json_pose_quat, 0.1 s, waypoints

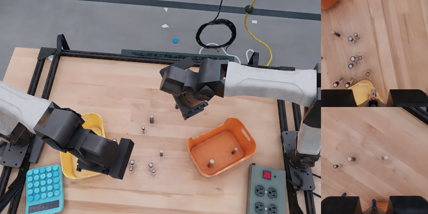R 70 -78 153, 27 19 -94, 55 -83 -1, 7. L -104 165 155, -7 -33 -94, -98 20 0, 11. Camera -307 -7 967, 44 1 -90, 7 -100 2
{"right": {"position": [0.070, -0.078, 0.153], "rotation": [0.054, -0.944, -0.285, -0.161], "gripper": 0.007}, "left": {"position": [-0.104, 0.165, 0.155], "rotation": [0.135, 0.624, -0.762, 0.108], "gripper": 0.011}}

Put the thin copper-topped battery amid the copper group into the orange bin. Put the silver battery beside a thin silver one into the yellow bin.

{"right": {"position": [0.019, -0.128, 0.133], "rotation": [0.043, -0.946, -0.277, -0.163], "gripper": 0.000}, "left": {"position": [-0.087, 0.228, 0.136], "rotation": [0.119, 0.688, -0.706, 0.117], "gripper": 0.000}}
